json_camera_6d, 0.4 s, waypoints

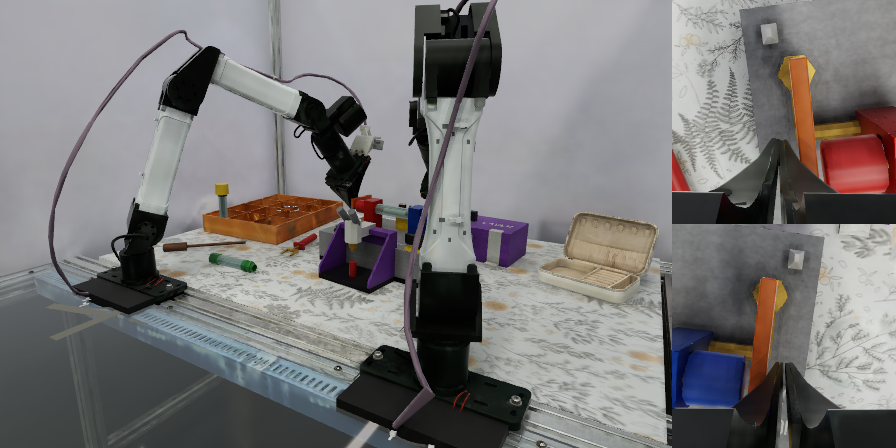R 227 -17 927, 37 59 72, 84 12 -54, 3. L 42 -52 1088, 48 63 61, 66 20 -72, 2. Camera 350, -1 -97 -26
{"right": {"position": [0.227, -0.017, 0.927], "rotation": [0.404, -0.800, 0.443, 0.835, 0.124, -0.536], "gripper": 0.003}, "left": {"position": [0.042, -0.052, 1.088], "rotation": [0.576, -0.754, 0.317, 0.661, 0.201, -0.723], "gripper": 0.002}}

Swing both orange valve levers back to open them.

{"right": {"position": [0.227, -0.036, 0.913], "rotation": [0.404, -0.808, 0.429, 0.836, 0.137, -0.531], "gripper": 0.003}, "left": {"position": [0.034, -0.078, 1.076], "rotation": [0.562, -0.771, 0.299, 0.654, 0.194, -0.731], "gripper": 0.001}}
